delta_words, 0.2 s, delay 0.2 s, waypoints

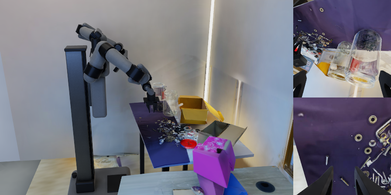R 34 726 1720, 3 99 10, 99 -4 10, 26. L -115 557 2007, 40 85 -35, 21 28 94, 89. Camera 826, 0 34 94, 100 0 0

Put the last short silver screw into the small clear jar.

R left 26 down 74 near 23 tipaway 1 cw 9 tipleft 2 open 1 L away 1 tipaway 0
